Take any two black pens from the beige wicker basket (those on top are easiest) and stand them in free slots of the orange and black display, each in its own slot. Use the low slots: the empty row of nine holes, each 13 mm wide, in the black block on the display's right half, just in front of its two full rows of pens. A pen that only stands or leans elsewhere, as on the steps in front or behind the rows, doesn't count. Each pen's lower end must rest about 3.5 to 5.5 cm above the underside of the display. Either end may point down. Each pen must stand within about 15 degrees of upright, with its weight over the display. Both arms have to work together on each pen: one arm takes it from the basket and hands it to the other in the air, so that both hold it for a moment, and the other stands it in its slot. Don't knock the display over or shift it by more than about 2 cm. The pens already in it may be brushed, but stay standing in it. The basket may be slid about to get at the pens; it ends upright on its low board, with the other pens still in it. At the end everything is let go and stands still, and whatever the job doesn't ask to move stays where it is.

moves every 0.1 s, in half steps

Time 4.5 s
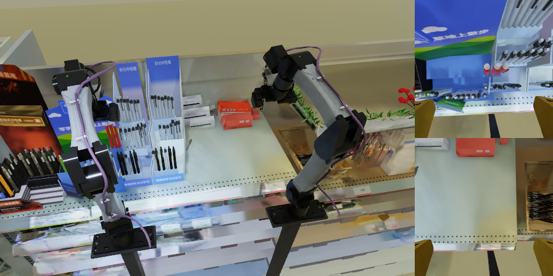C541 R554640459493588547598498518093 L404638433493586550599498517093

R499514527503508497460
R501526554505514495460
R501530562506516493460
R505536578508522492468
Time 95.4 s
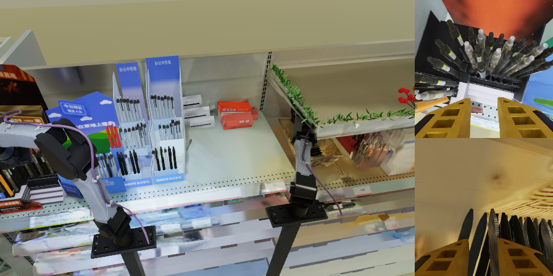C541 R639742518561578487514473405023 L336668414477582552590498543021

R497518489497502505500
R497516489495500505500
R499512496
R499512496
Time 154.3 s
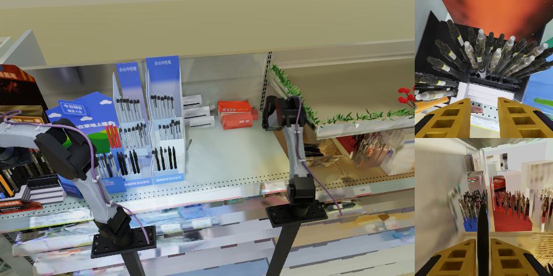C541 R615695530596499526526513404010 L336668414477582552590498543022

R495492503515496504500
R493494502527496507500
R491492502539496510500 L524486510502504500500
R489494503546494512500 L548472521501506502500
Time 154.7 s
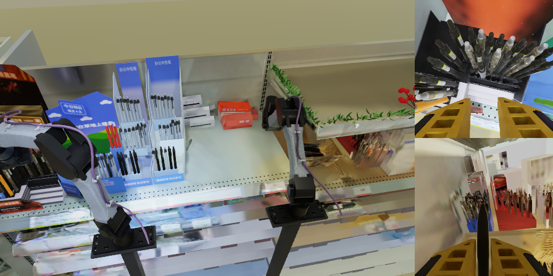C541 R615695530596499526526523406010 L336668414477582552590498543022

R491494504543494511500 L555468520501506502500
R488490505543494511500 L575458521501508502500
R488488507543494511500 L584454518500508500500
R483484508545494510500 L595458516499508498500
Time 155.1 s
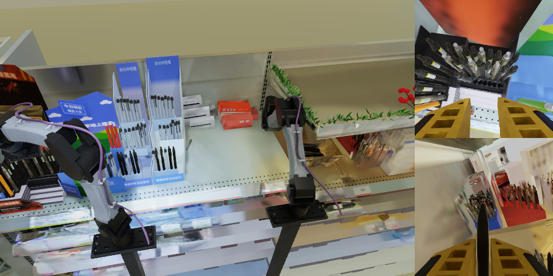C541 R614695530596499527525540412010 L345662419478580555593501537022

R485484509535494507500 L574474509
R482482512535492507500 L578482503497502495500
R480480513537492509500 L582486501498502493500
R475476518541490510500 L598484505496504493500
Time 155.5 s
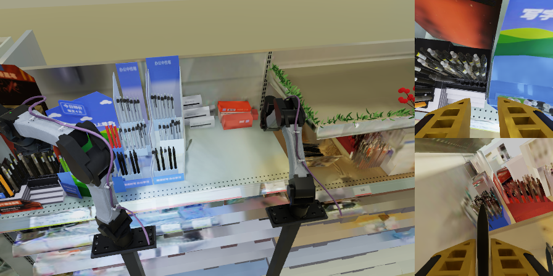C541 R612694530596499528525553419010 L356658421481580557594500533022

R479476517535492509500 L578482501
R471472517533490508500 L577484497497502495500
R464468518533488508500 L582492494498500493500
R456464520535486509500 L598496496496502491500
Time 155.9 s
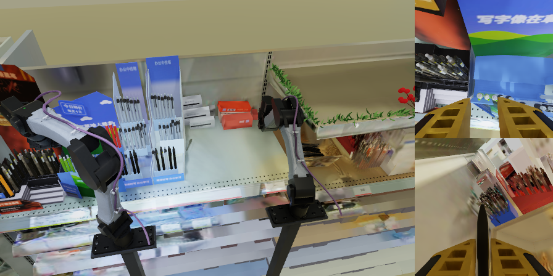C541 R608694531595499531525563426010 L367654423484580558596499529022

R463464517529488507500 L576494493498500491500
R462464511525488508500 L574494492500498492500
R464464505523488508500 L578500493499498487500
R459470500519486507500 L598502496500500485500
